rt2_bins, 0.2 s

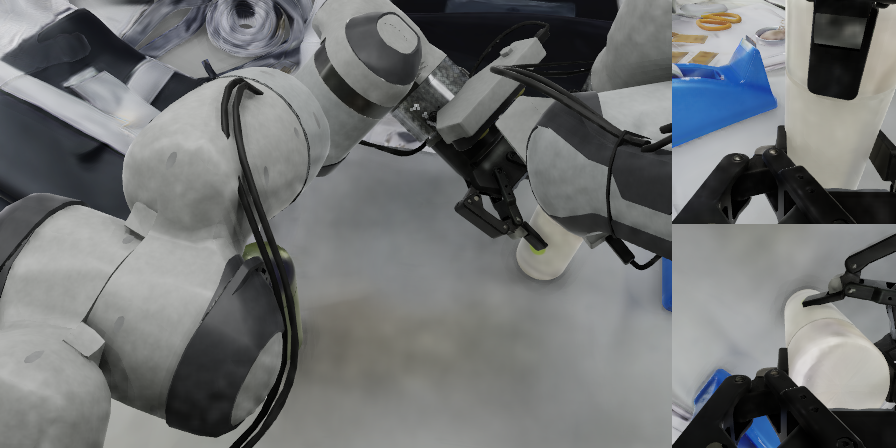R 458 -261 160, 2 1 -100, 89 46 2, 61. L 462 -258 93, -65 -67 -35, -72 70 0, 60. Camera 73 12 956, 42 -3 -91, -6 -100 0

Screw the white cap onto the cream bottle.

0 128 128 128 128 128 119 193 128 128 128 128 128 128 196
